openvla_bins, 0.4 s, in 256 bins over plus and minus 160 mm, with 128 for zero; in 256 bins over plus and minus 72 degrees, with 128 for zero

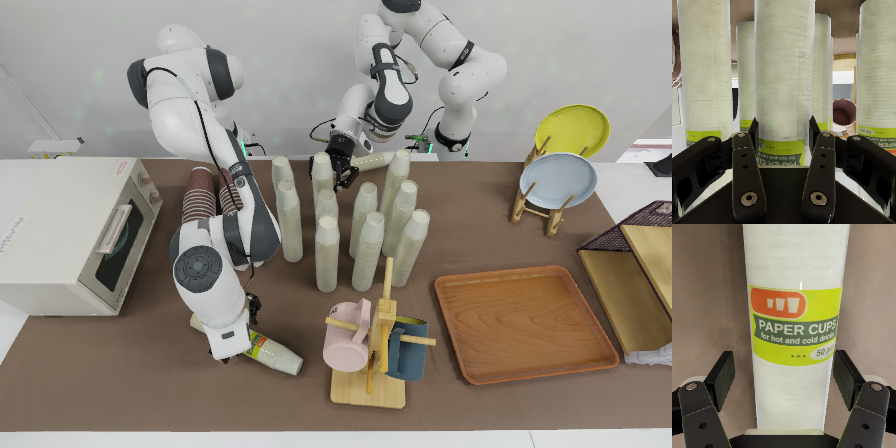R -212 261 767, -2 58 82, -41 74 -53, 76. L -31 -81 871, -31 90 -32, 95 26 -18, 46. Camera 797, 2 -59 -81

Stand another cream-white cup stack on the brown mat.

128 126 126 128 128 128 221 128 128 127 128 128 128 222
